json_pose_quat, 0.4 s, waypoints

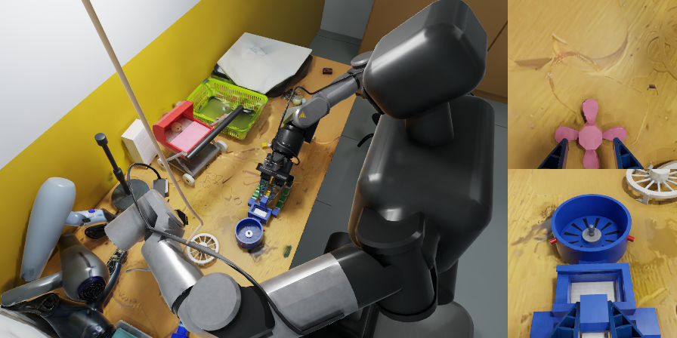R 308 23 47, -1 82 -57, 100 1 0, 18. L 510 231 61, 25 -34 -91, -80 -59 0, 31. Camera 118 469 866, 27 -53 -81, -89 -45 0
{"right": {"position": [0.308, 0.023, 0.047], "rotation": [0.330, -0.623, -0.628, -0.328], "gripper": 0.018}, "left": {"position": [0.510, 0.231, 0.061], "rotation": [0.099, 0.872, -0.439, 0.192], "gripper": 0.031}}

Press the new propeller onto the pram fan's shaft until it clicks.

{"right": {"rotation": [0.330, -0.624, -0.628, -0.328], "gripper": 0.000}, "left": {"position": [0.510, 0.231, 0.027], "gripper": 0.036}}
